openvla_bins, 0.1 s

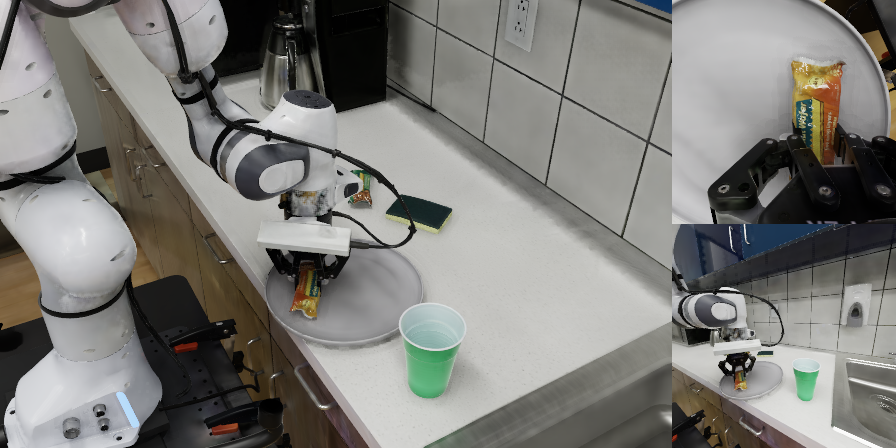R -45 105 1210, -1 82 57, -99 -8 9, 33. Camera 818, -1 -81 -59

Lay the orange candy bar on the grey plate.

128 128 128 128 128 127 0
